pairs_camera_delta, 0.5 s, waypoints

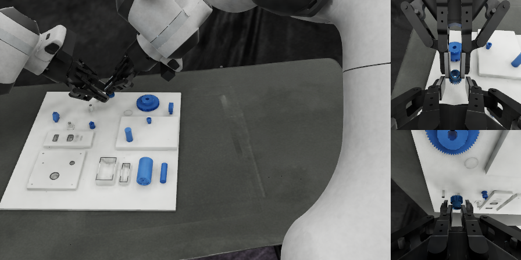R -217 -116 961, -71 53 46, 10 72 -68, 14. L -245 -101 973, 70 43 57, 10 73 -67, 33. Camera 707, 1 -68 -73

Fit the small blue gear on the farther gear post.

R: rotation rx=+0.1 ry=-0.1 rz=-0.1 grip=-14 | L: position x=+1 y=+1 z=+1 rotation rx=+0.0 ry=-0.2 rz=+0.0 grip=-3
